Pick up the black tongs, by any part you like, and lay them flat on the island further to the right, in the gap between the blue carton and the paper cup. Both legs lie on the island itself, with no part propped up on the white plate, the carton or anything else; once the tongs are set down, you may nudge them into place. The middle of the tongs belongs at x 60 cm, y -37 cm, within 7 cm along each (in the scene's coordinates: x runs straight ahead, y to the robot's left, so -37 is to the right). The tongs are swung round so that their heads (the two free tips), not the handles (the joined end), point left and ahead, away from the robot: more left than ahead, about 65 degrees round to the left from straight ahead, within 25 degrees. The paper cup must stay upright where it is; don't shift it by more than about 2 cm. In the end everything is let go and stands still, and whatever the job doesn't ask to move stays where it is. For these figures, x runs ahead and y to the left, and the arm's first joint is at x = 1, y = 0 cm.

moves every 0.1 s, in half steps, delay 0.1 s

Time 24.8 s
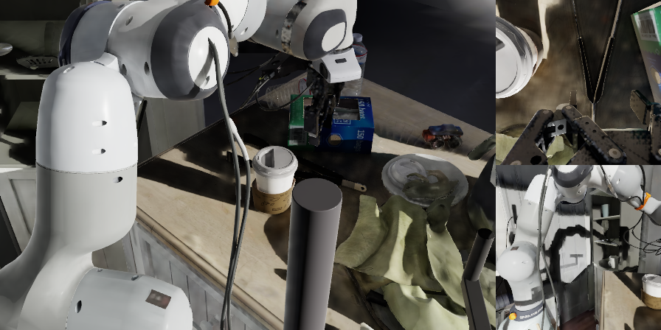C539 R534680496500600500548500588066e464580405

hold
hold
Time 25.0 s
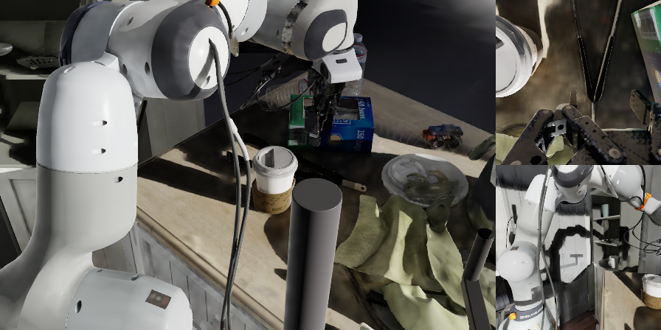C539 R535680496500600500548500588066e464580405

hold
hold
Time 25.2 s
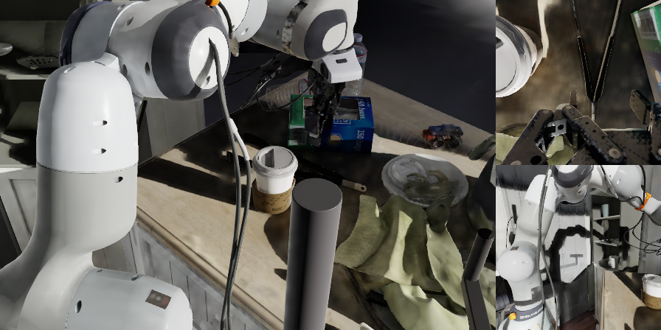C539 R535680496500600500548500588066e464580405

done
